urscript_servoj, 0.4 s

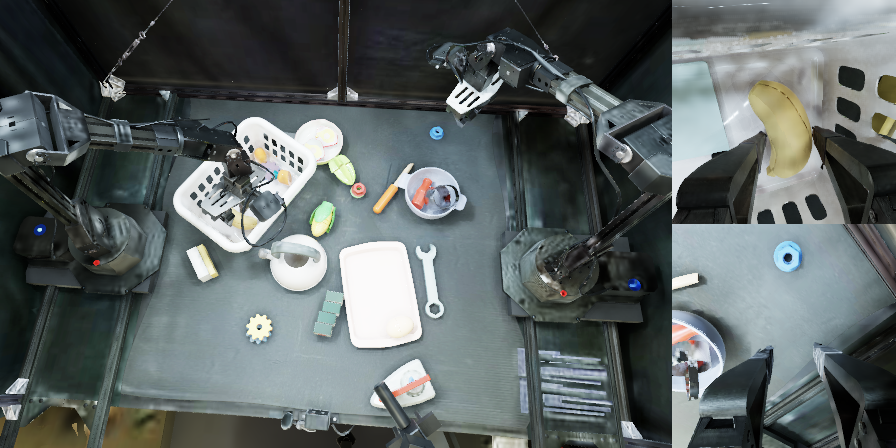R joints -60 6 14 1 70 -16, 315 -278 130, 1 0 -100, 73 -68 1, 31. L joints 27 5 36 -14 60 67, 84 216 40, -28 8 -96, -80 54 28, 35. Camera -249 -24 942, 34 2 -94, 6 -100 0
servoj([-1.0494, 0.1085, 0.2362, 0.0107, 1.2130, -0.2791]) # right
rq_move(127) # right
servoj([0.4705, 0.0960, 0.6300, -0.2410, 1.0559, 1.1699]) # left
rq_move(110) # left

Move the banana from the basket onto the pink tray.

rq_move(120) # right
servoj([0.5289, -0.0196, 0.3934, -0.2295, 1.3397, 0.9964]) # left
rq_move(255) # left
